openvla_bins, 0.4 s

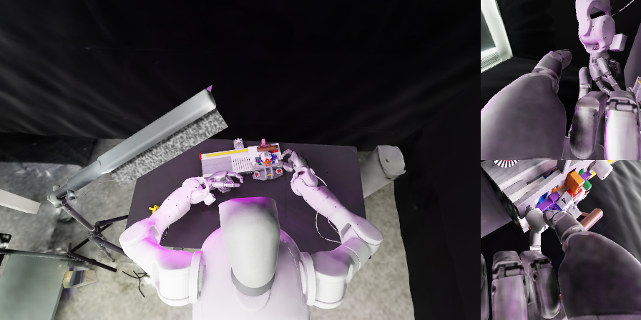R 209 -9 1333, -57 -6 82, -57 75 -34, 18, tips -42 -82 196, -42 -109 197, -26 -79 97, -5 -80 91, 14 -85 82. L -1 106 1182, 89 24 -39, 46 -39 80, 23, tips -41 86 192, -41 117 192, -22 83 95, -3 85 90, 15 90 78. Camera 1301, -1 -40 -91

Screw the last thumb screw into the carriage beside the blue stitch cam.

128 129 131 128 128 128 0 128 128 128 128 128 128 128 128 128 128 128 128 128 128 128 128 128 128 128 128 128 65 128 128 128 128 128 128 128 128 128 128 128 128 128 128 128
